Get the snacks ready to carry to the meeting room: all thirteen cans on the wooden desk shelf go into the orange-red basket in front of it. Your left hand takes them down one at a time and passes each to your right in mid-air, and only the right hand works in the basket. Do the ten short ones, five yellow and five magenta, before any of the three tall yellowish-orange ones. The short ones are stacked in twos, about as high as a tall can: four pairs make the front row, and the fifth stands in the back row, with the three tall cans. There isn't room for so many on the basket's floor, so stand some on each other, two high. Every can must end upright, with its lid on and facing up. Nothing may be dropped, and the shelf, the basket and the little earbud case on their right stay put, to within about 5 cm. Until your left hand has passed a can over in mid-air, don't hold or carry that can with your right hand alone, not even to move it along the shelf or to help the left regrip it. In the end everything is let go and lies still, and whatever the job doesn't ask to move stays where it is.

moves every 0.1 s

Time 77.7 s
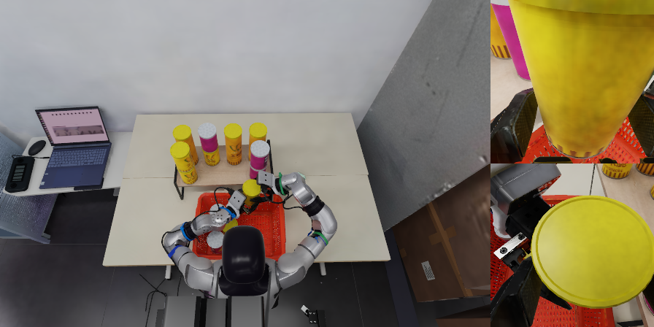C559 R501732357420559506505498600067e566721323 L506741362567528568572498430067e434748317

R499500500501500500488
R499499501501500500488
R499499501501500500488
L500500500500500500516
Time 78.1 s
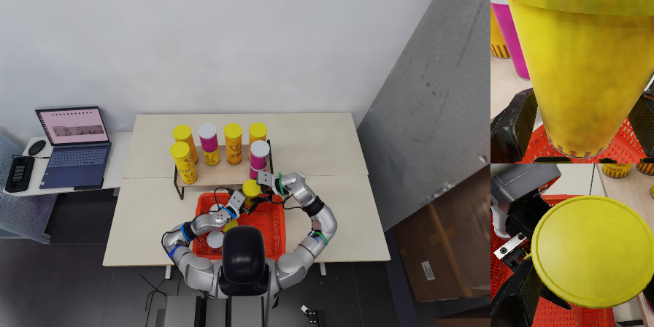C559 R501732357420560506505497600067e566721323 L506742362567529568571498430068e434748317

L500500500500500500516
L495500495500500500512
L490500492
R502501498 L479499484
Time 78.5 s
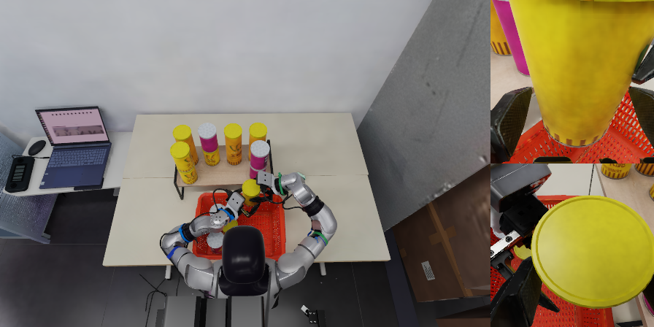C559 R500732357420559506506497600067e566722323 L504742360568529568571498430081e432747315

R504503498 L472497479
R504503498 L479496483
R506506497 L479487491503498497500
R507509495499499500490 L473483498504495496500
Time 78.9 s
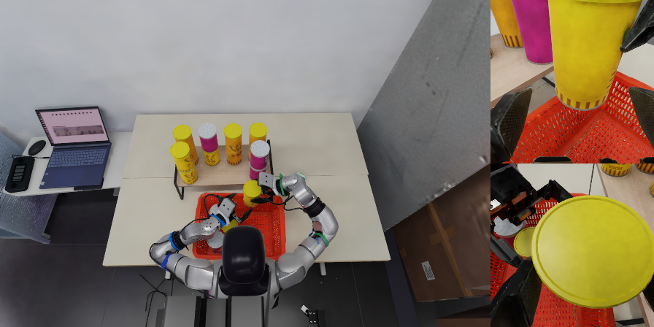C559 R502734357420559507506497600067e567723322 L495741355567528569572498431081e425745307

R507509495 L471486501503494497500
R507515494 L477479507504494495500
R508523492 L479475514505492495500
R507531490500499499490 L489473523505489495500
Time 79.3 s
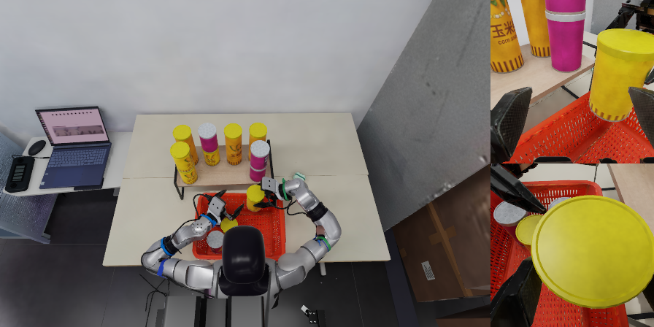C559 R505741354420560505505499600067e570726319 L488733357562520576577498437081e421741302

R504532490 L501473528505488495500
R501522493 L506485522502491496500
R500520494 L511496521499492499500
R499520495 L517495524500491499500
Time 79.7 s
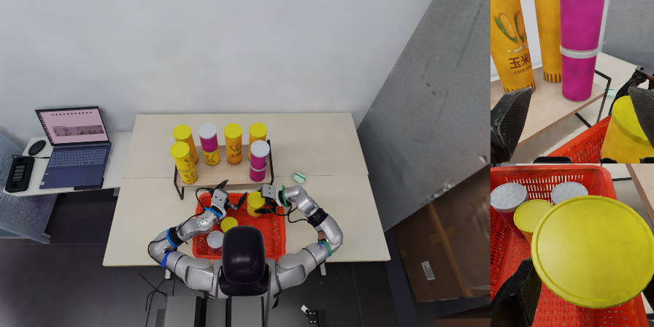C559 R505749352420560505504498600067e572730315 L492724364557511582582497443081e426742311

R499525494499499500490 L523490525502491499500
R499519495 L515498521500492500500
R498517495 L511499519500492501500
R499516496 L510497517501493501500
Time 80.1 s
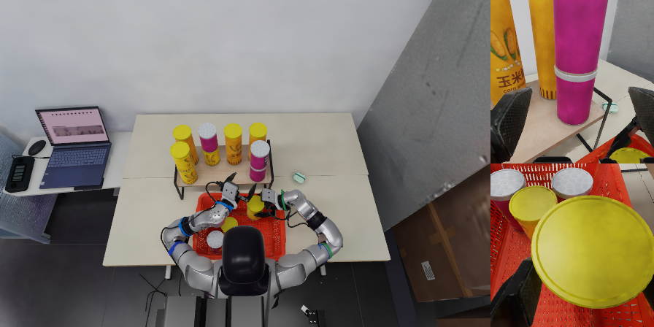C559 R505756351420560504504498600067e572733314 L499721369552508585585495448081e436742322

R498515496 L512495516502494501500
R498512496 L508497515501494501500
R498511496 L506498512501495501500
R498510496 L504498510501496501500
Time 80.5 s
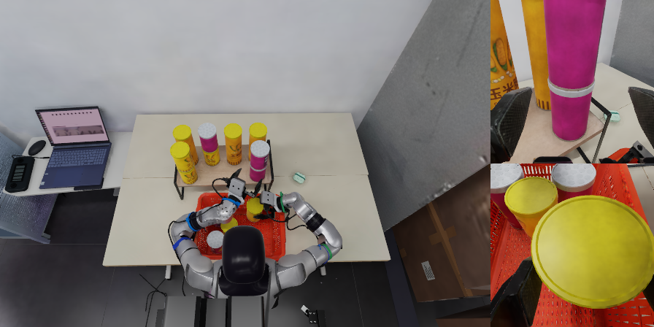C559 R505759350420560504504498600067e572735313 L504719373549507587587496451081e441741326

R499509496 L503498509502496501500
R499508496 L503497508502496500500
R499507496 L504497508502497500500
R498507496 L504495508501497500500
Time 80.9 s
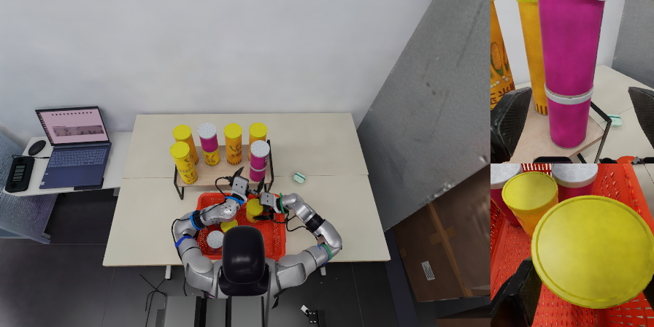C559 R504761350420560505504498600067e572736313 L506719374548506588588496452081e444741327

R499506496 L502496507501497500500
R499505496 L499498505
R500503497 L497500503
R500503497 L497499503
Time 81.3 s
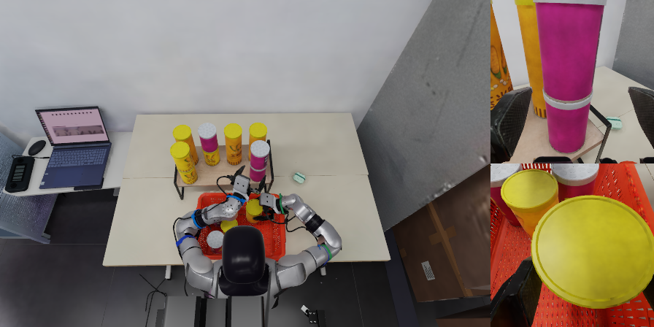C559 R504762350420560505504498600067e572736313 L507718375547506588588496453081e445741328

R500503497 L497499503
R500503497 L497499503
R500502497 L498500502
R499501498 L498500502
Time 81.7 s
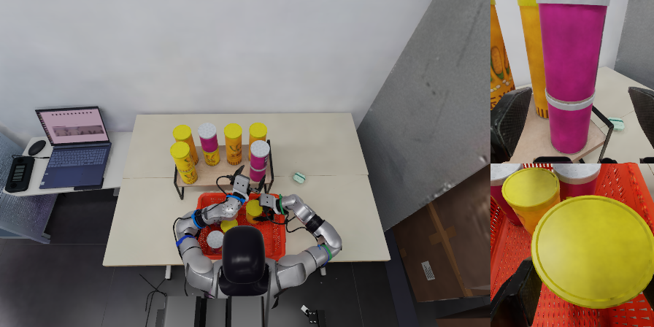C559 R504763349420560504504498600067e572736313 L506718375546506589589496454081e445741328

L499499501
hold
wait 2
R495503500 L502500505
R490506500 L504500510500498500500
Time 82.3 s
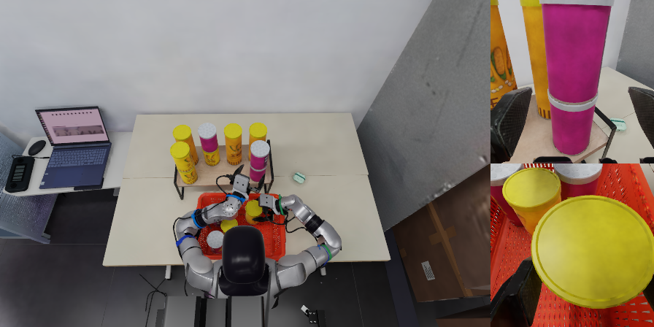C559 R503763349420559503503499600067e571737313 L506718377545506589589496455081e446740329

R480512500 L509499522500496500500
R474517502 L513499529501495500500
R474520502 L513500533500494500500
R478521502 L511502532500494501500
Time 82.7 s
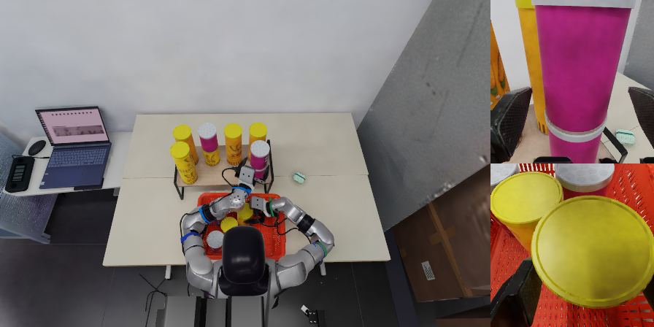C559 R494768348419559502503500600067e567742316 L510718386540506592592496460081e452739331

R487517503 L508501524500496501500
R492512503 L504501517501497501500
R498506503501500499514 L502500507501499500473
R499503502501500500510 L503498502501500500473
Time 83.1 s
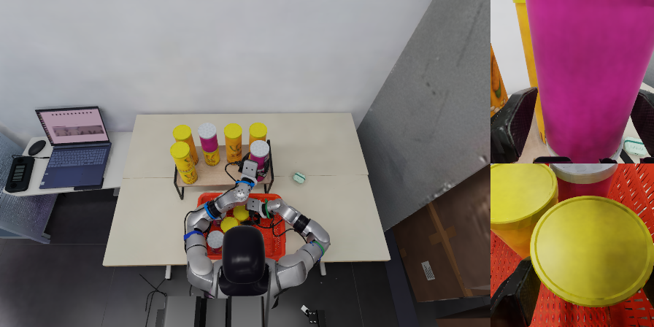C559 R491772349420559503503500600073e565744317 L511719391536506593593497464069e456737332

R499500501501500500507 L502497499501500500483
L502498499501500500488
L502498498501501499488
L502497498501501499488
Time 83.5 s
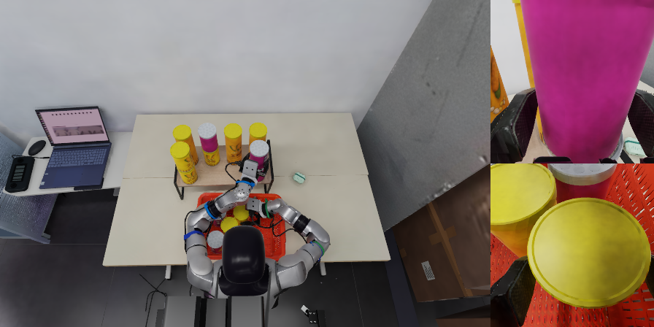C559 R491772349419559503504499600077e565744317 L512718392536506593593497464067e456737332

R505498500 L502493498
R511493500 L501490498
R522485499 L499488491500502500490
R528477498 L496490483499503500490
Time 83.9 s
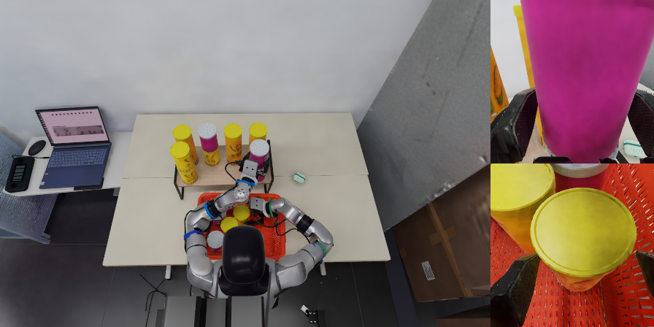C559 R497770349421561504504499600077e568742316 L511716390537505593593498463067e455736332

R524479498 L496493483499503500490
R521475499 L495496479500504499490
R523472501500501502500 L493501476499505499490
R528467502 L491501471499506500490
